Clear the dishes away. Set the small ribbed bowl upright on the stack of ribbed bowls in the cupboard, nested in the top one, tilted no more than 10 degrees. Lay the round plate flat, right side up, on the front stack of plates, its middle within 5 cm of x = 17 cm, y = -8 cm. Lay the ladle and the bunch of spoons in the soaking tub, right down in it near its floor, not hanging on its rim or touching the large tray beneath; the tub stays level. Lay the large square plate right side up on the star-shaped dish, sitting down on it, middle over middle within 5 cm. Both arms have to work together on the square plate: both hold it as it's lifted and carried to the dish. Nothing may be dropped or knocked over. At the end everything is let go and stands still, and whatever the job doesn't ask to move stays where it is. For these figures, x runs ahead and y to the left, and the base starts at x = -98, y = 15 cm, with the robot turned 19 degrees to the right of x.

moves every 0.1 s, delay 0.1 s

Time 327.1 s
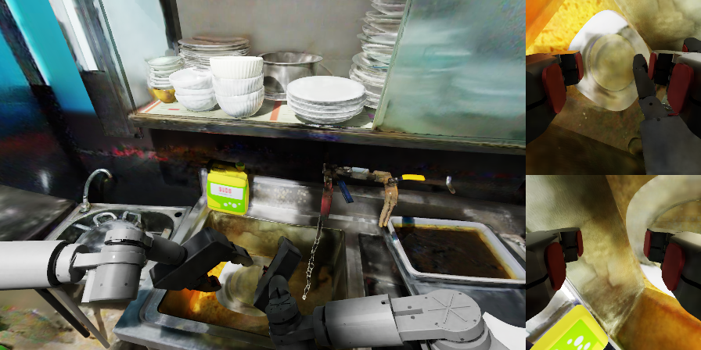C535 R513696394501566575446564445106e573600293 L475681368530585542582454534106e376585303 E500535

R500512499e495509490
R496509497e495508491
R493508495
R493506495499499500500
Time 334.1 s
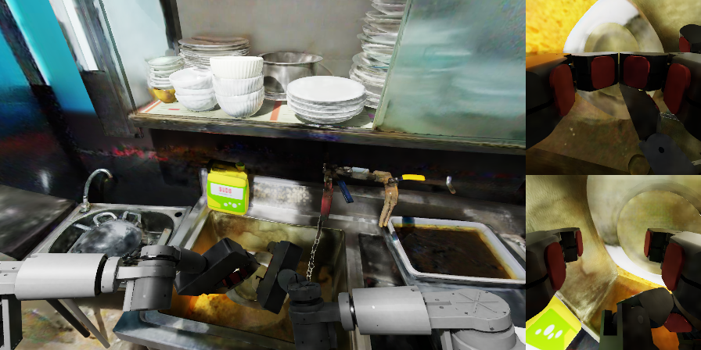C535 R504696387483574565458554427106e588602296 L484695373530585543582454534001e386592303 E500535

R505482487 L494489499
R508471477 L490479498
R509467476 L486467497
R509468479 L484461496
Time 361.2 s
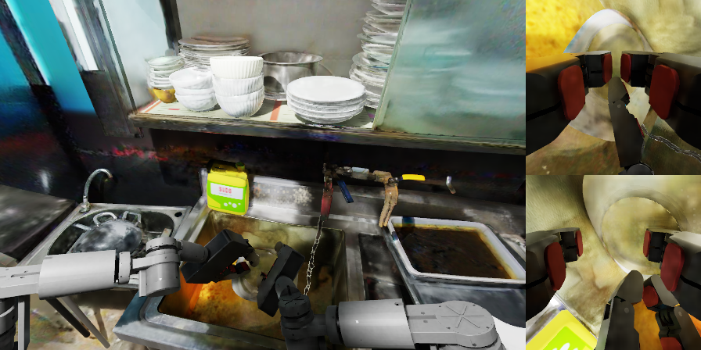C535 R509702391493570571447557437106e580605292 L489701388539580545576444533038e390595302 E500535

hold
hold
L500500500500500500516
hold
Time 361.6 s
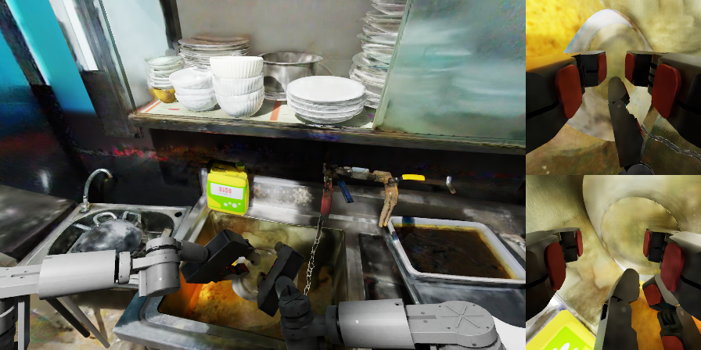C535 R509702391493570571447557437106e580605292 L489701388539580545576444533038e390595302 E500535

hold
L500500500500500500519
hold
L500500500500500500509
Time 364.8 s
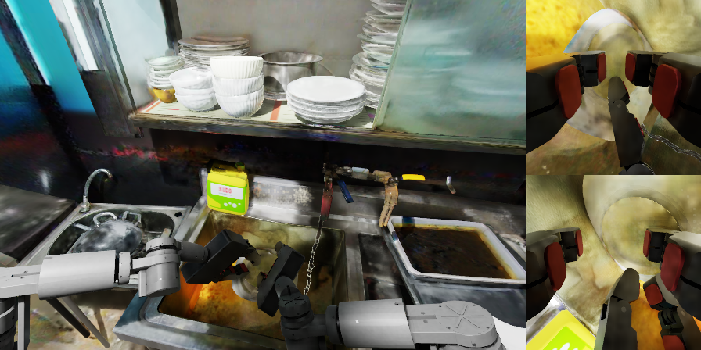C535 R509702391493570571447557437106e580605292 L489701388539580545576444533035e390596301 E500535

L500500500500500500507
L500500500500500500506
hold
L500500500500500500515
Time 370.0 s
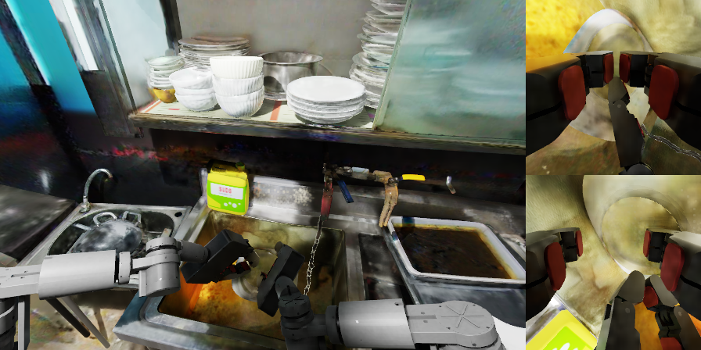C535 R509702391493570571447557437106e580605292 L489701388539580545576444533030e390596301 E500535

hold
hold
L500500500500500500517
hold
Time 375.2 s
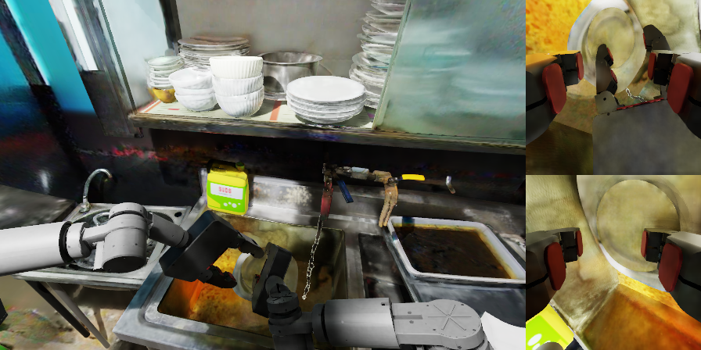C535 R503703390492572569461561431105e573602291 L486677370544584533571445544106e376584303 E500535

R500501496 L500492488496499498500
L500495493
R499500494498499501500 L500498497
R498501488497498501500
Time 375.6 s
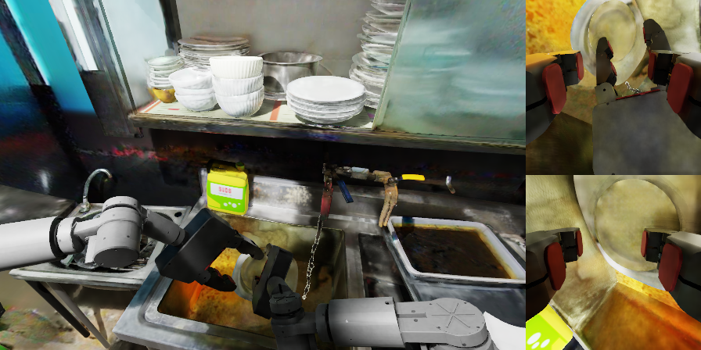C535 R502703388490573567461559429104e576602292 L486674366545584530570446547106e375582303 E500535

R499501489498498501500
R499501488497498502500
R499501487497498502500
R499502488497498501500
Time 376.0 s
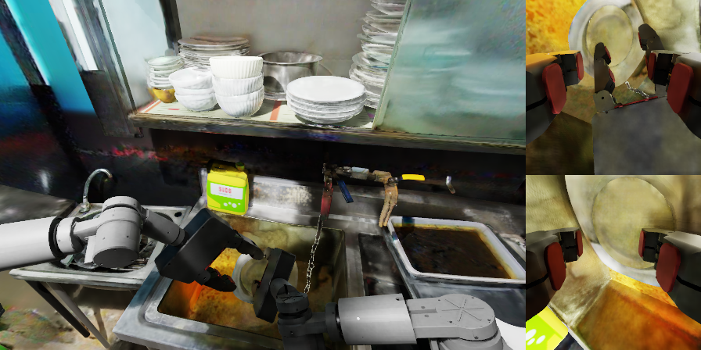C535 R501703383486575564462556426103e581603294 L486674366545584530570446547106e375582303 E500535

R498502488497498501500
R498501487497498502500e511505499
R499501491498498501500e508506498
R499502493498499500500
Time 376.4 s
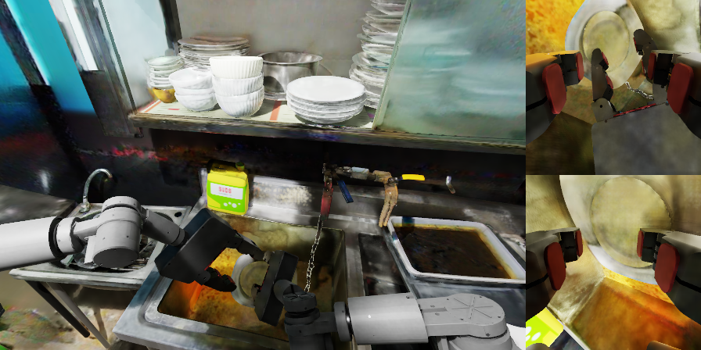C535 R501703379483577561463552423100e585603295 L486674366545584530570446547106e375582303 E500535

R499502493498499500500
R501498499
R503493505499500501505
R503492507
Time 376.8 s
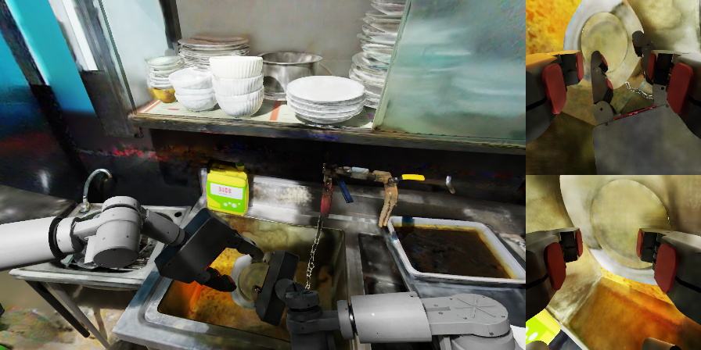C535 R501703378482579559464551422104e586603295 L486674366545584530570446547106e375582303 E500535

R505492507500503500500
R506491507500505499500
R508490508500506498500
R506491507500505499500e489501496
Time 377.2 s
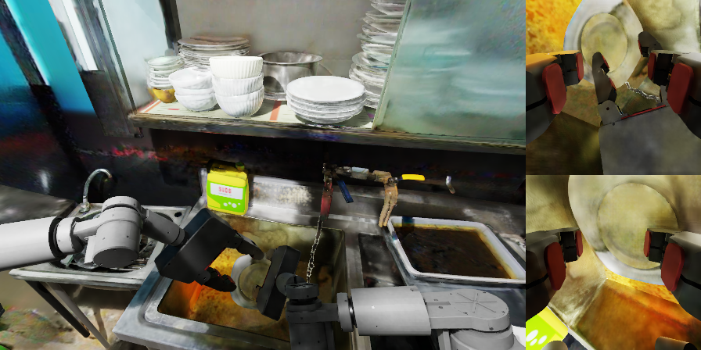C535 R504700381486579560460551423106e585602296 L486674366545584530570446547106e375582303 E500535

R505492506501505499500e490502495
R506493505500505499500
R505492505500505499500
R505492506500505499500
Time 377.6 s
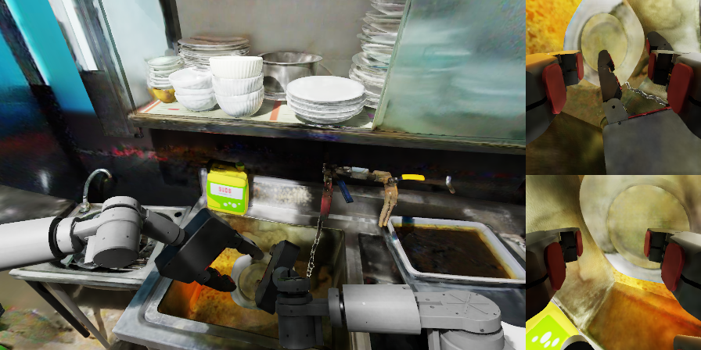C535 R506697383492579561456552427106e581601295 L486674366545584530570446547106e375582303 E500535

R504493505500504499500
R502496503
R502498503501501500500
R503498505502501501500
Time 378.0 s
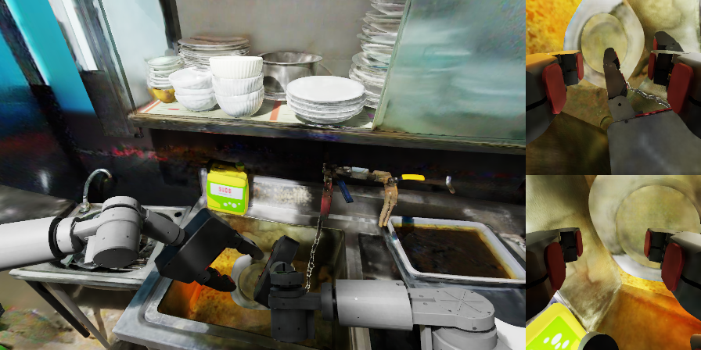C535 R507695385494579561453552428106e578599295 L486674366545584530570446547106e375582303 E500535

R503497506
R503498505501501500500
R503498505e498503497
R502498505501502500500
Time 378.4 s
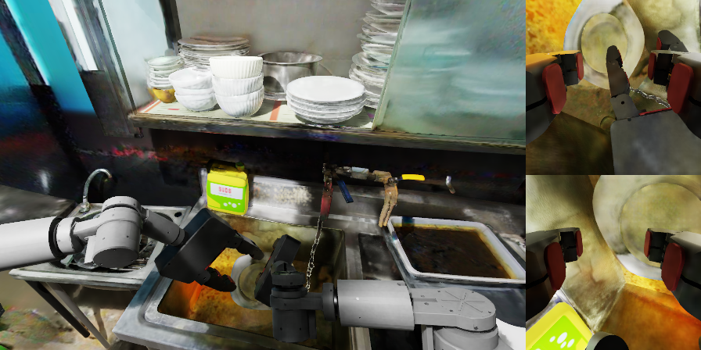C535 R509694387495578563452553430106e578600295 L486674366545584530570446547106e375582303 E500535

R502499504
R501499503
R502499503501500501500
R502499503
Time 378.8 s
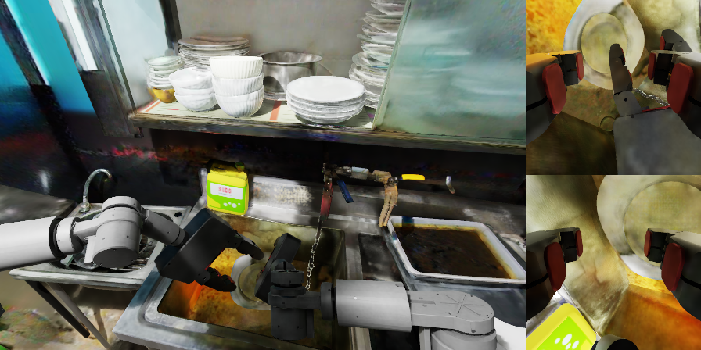C535 R509693388495577563451554431106e578600294 L486674366545584530570446547106e375582303 E500535

R502499503
R501499502501501500500
R501499502
R501498503
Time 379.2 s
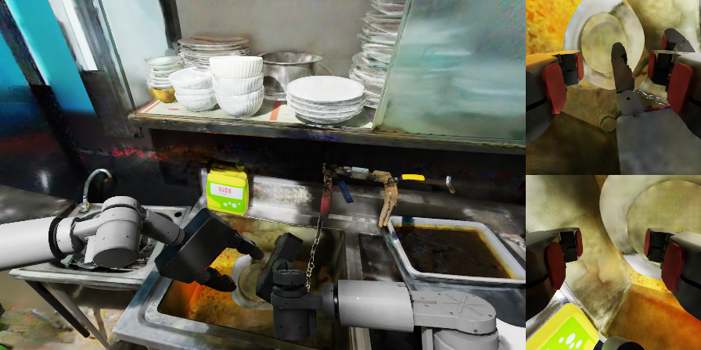C535 R510693389496576564450554432106e579601295 L486674366545584530570446547106e375582303 E500535

R501499503
R502499503501501500500
R501499502
R501499502
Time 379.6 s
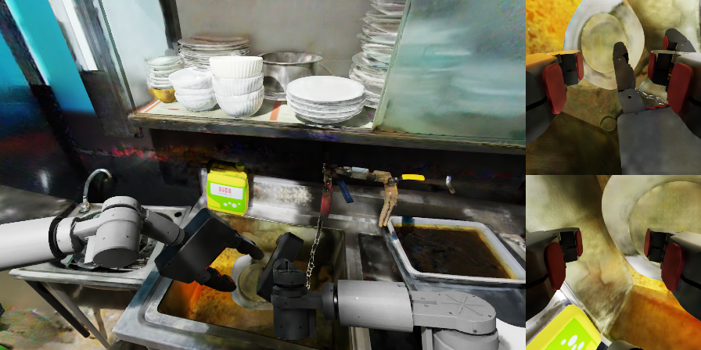C535 R510693390496576565450555433106e579601295 L486674366545584530570446547106e375582303 E500535

R501499503
R501499502
hold
hold
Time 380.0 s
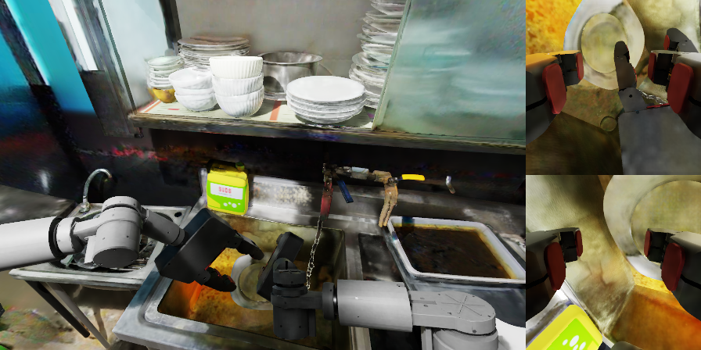C535 R511693391496576565449555433106e578601294 L486674366545584530570446547106e375582303 E500535

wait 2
R505503503503504501500
R509507504505508502500
R511508504505509502500
R510507503504508502500
R510507504504507502500
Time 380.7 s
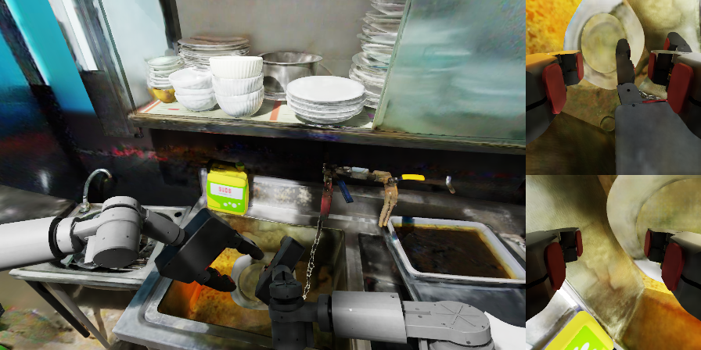C535 R514695393501572570441557442106e576603291 L486674366545584530570446547106e375582303 E500535

R510508504505508502500
R511508504505508502500
R508507503505507502500
R505504502503504501500e489497496
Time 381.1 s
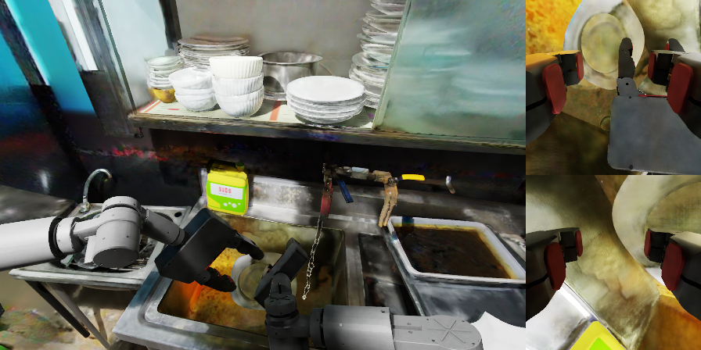C535 R520698395509566574433559455106e571606287 L486674366545584530570446547106e375582303 E500535

R500506500e492495500
R500509501
R500509500
R500507500
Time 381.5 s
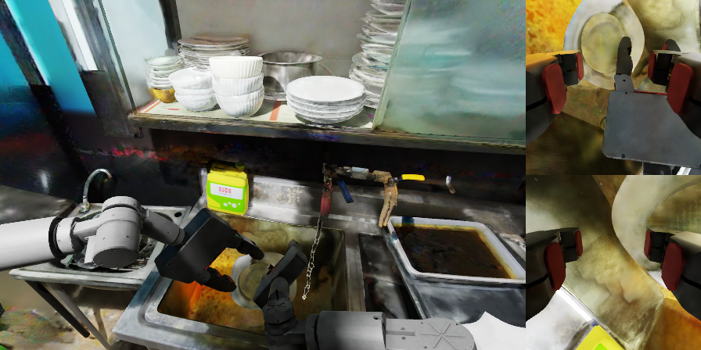C535 R520701395509565575432559457106e569606286 L486674366545584530570446547106e375582303 E500535

R497506499499499499500
R495505498499498499500
R493504498499497500500e503496506
R494504498499497500500e505496507
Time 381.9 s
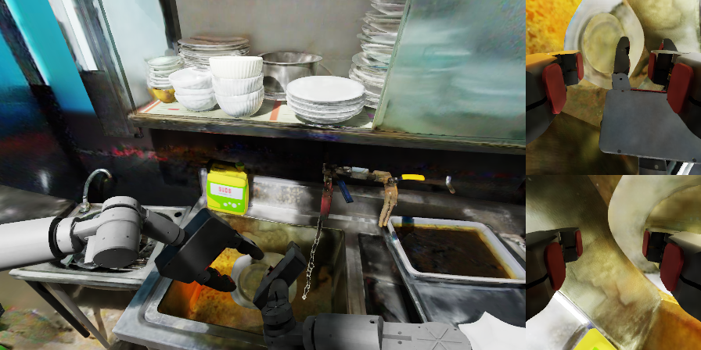C535 R517703394507566575434559454105e568605285 L486674366545584530570446547106e375582303 E500535

R497503498499498499500
R497501499499497499500
R496502499499496499500
R497502500499497500500
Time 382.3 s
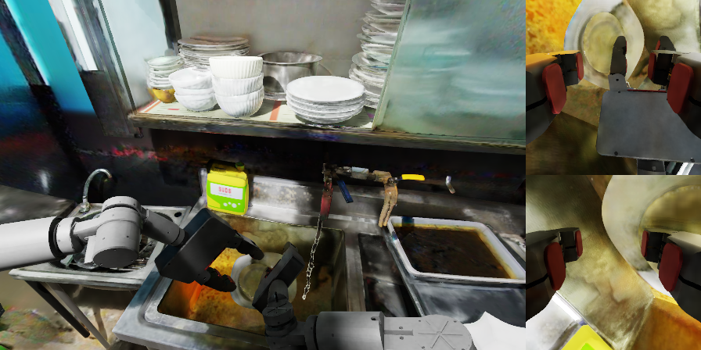C535 R516703394505567574436560451105e569605287 L486674366545584530570446547106e375582303 E500535

R497501500499497500500
R497501500499497500500
R497501499
R497501499499498499500
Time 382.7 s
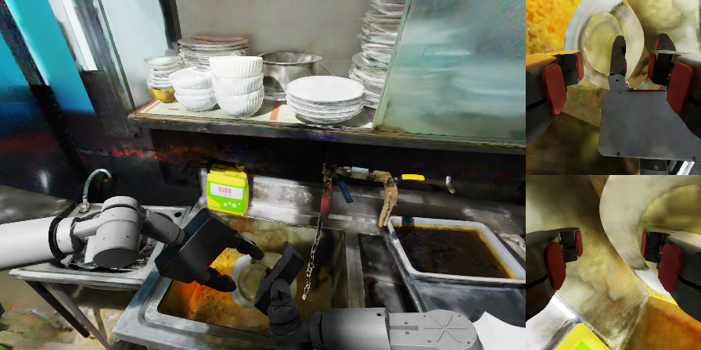C535 R515704394503568574439559448105e572604288 L486674366545584530570446547106e375582303 E500535

R497501499
R498501499499498500500
R497501499
R497501499499498499500
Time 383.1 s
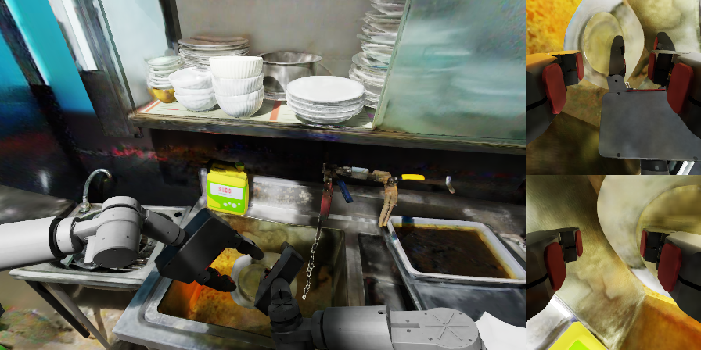C535 R514704394501568573440559445105e572604289 L486674366545584530570446547106e375582303 E500535

R497501499
R498501499499498500500
R498501499e504497504
R498501500500498500500
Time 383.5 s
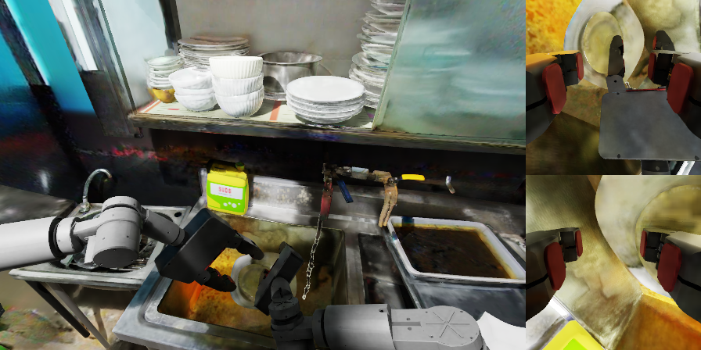C535 R513704394500569572442559444105e573604290 L486674366545584530570446547106e375582303 E500535

R498501500
hold
hold
hold
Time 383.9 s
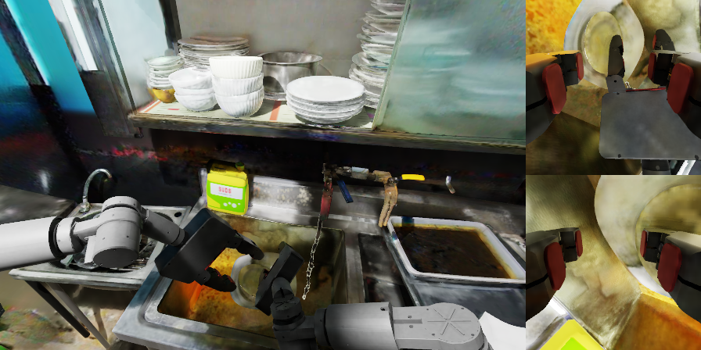C535 R512704394499569572443559443105e573603290 L486674366545584530570446547106e375582303 E500535

hold
L500506502500501500500
L499512504500502500500
L499514504500502499500
L499514504500502499500
L499514504
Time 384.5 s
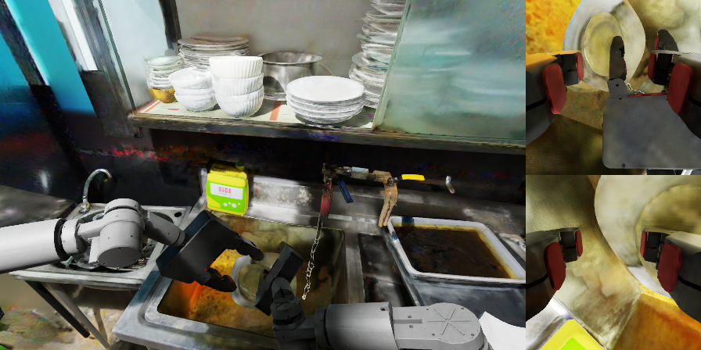C535 R512704394499569572443559443105e573603290 L485679368546584529570445545106e375584302 E500535

L499513504500502500500
L500509502
L500509502500501500500
L500512503501502499500
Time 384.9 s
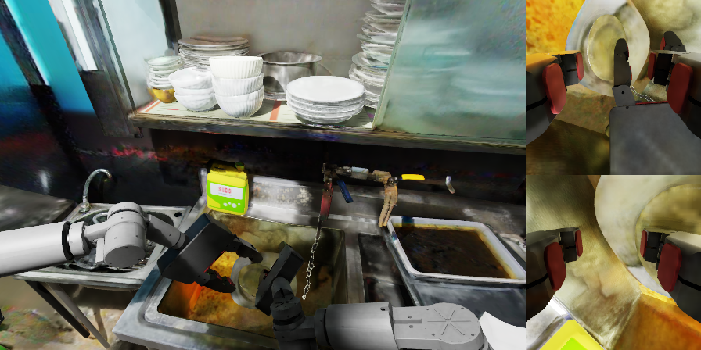C535 R512704394499569572443559443105e573603290 L485683370547584528571445544106e375586302 E500535

L499514504
L499513504500502500500
L499512504
L501510503500502499500
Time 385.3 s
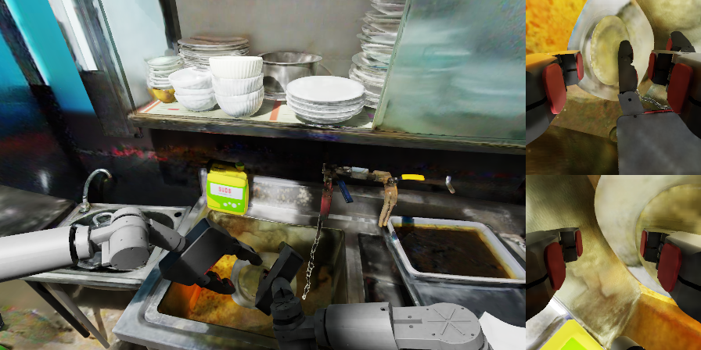C535 R512704394499569572443559443105e573603290 L484688371548583528572445542106e376588301 E500535

L500510502
L500506501
L502504501
L504505502
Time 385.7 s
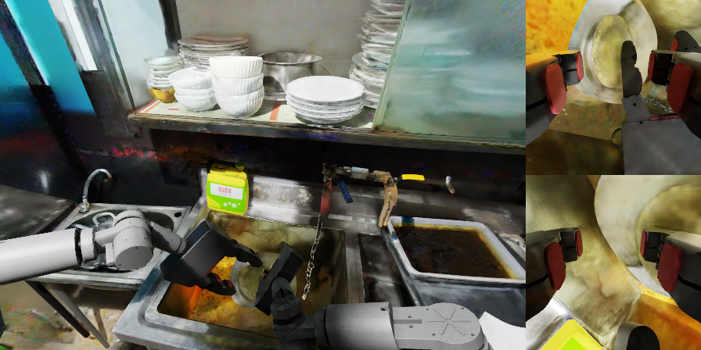C535 R512704394499569572443559443105e573603290 L485692372549583527572444541106e377589301 E500535

L505505502
L505505502
L504505502
L503504501
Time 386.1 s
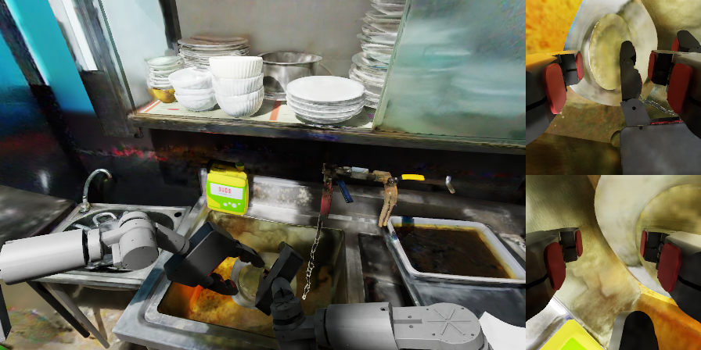C535 R512704394499569572443559443105e573603290 L486694373549583527572444541106e379590302 E500535

L503503501
L502503501
L502503501
L502503501
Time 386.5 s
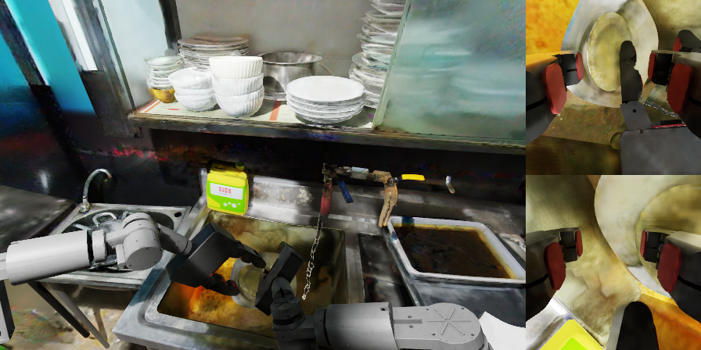C535 R512704394499569572443559443105e573603290 L487695374549583527572444541106e381590302 E500535

L502502501
L502502501
L502502501
L502502501
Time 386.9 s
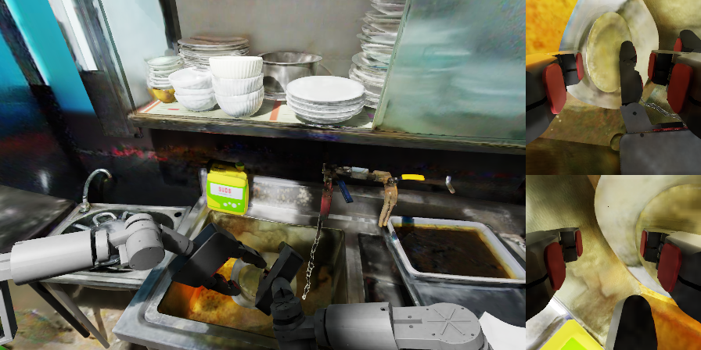C535 R512704394499569572443559443105e573603290 L488696374549583527572444541106e382591302 E500535

L502502501
L502502501
L501502500
L501502500
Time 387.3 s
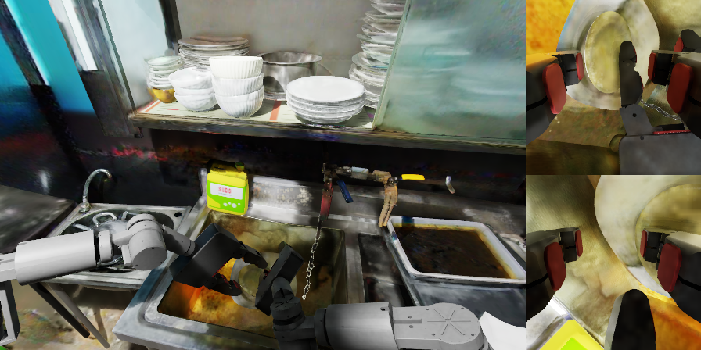C535 R512704394499569572443559443105e573603290 L489697374549583527572444541106e383591302 E500535

L501502501
L502502501
L502502501
L502501500
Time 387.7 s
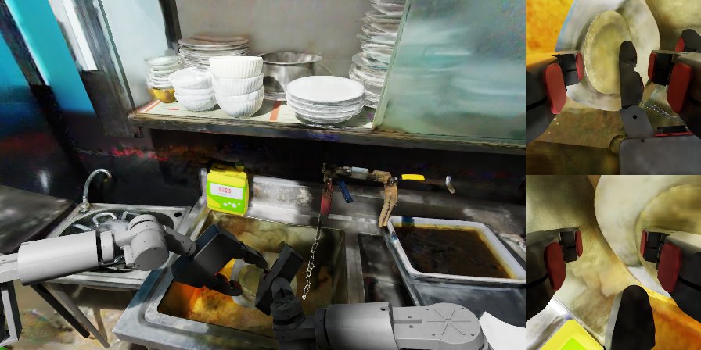C535 R512704394499569572443559443105e573603290 L489698375549583527572444541106e383591302 E500535

L501500500
hold
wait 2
L501503501
L503506502
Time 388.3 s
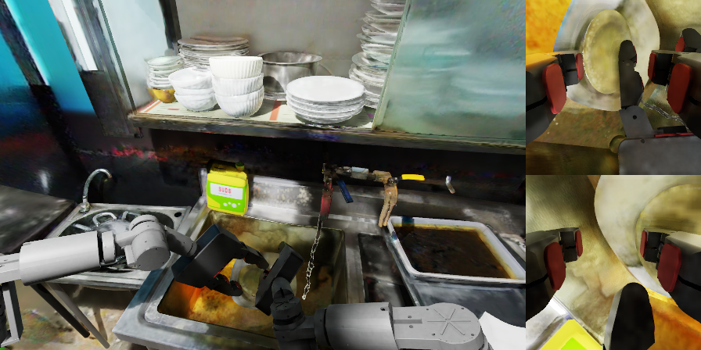C535 R512704394499569572443559443105e573603290 L490698375549583527572444541106e384592302 E500535

L504505502
L504503502
L505499502
L500500500
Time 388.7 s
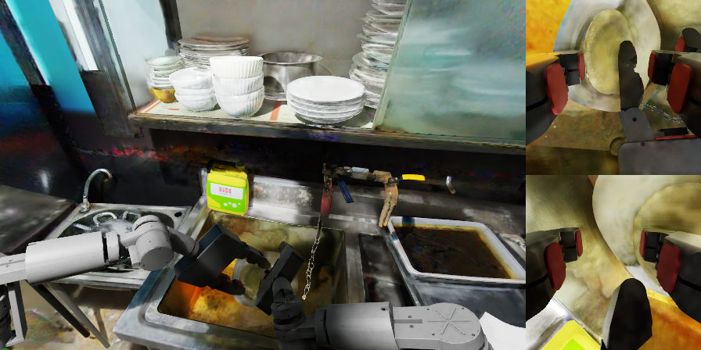C535 R513704394499569572443559443104e574603290 L491699376549583527572444540106e386592303 E500535

L500500500 B500500500
hold
hold
hold
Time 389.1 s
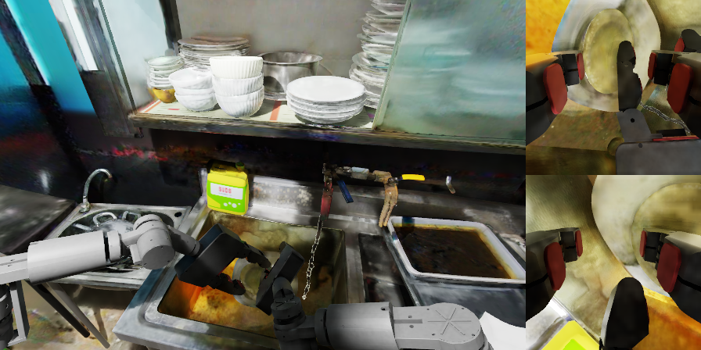C535 R513705394499569572443559443105e574603290 L492699376549583527572444541106e386592303 E500535

hold
L502497501
L504494502
R501499500 L504492503
R500498500 L504492503
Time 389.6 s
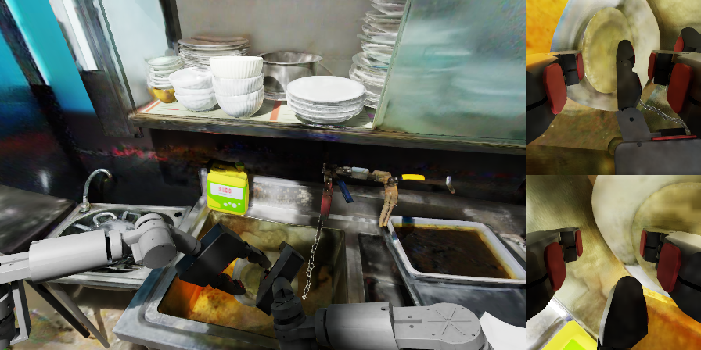C535 R513705394499569572443559443105e574603290 L492698376549583527573444540106e387591303 E500535

R500498501 L504492503
R500498501 L503493502
L502495501
R501498500 L502496501
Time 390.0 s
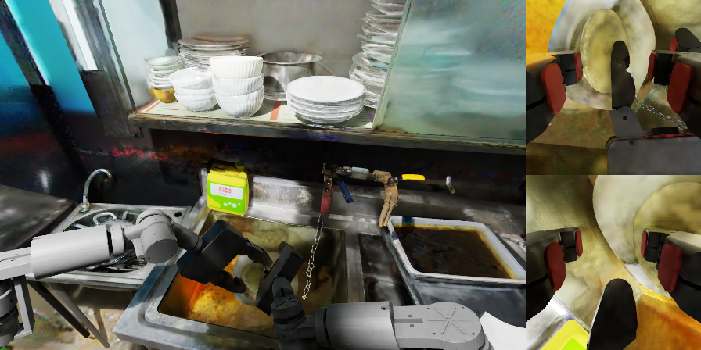C535 R513704394499569572443559443106e574603291 L493696377549583527573445541106e388590304 E500535

L503496502
L503495502
R500498501 L503495501
L503496501
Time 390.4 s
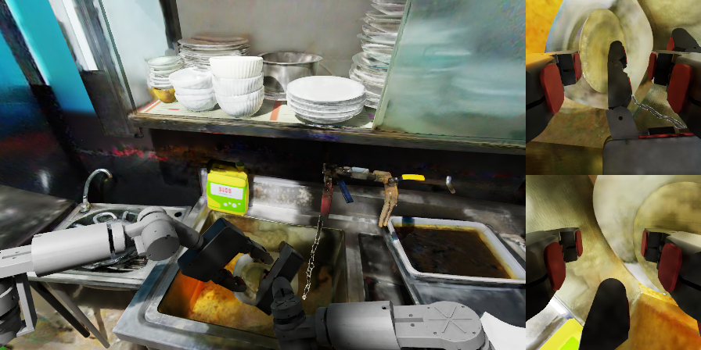C535 R512704394499569572443559443106e574603291 L494694377549583527573445540106e389589304 E500535

L502496502
R500499500 L502496501
L502497501
L502497501
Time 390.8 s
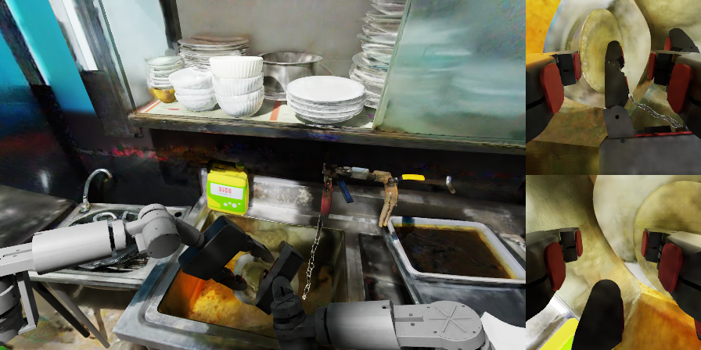C535 R512703394499569572443559443106e574603291 L494693378549583527573445541106e389588305 E500535

R500499500 L502497501
L502497501
R500499500 L502497501
L502497501
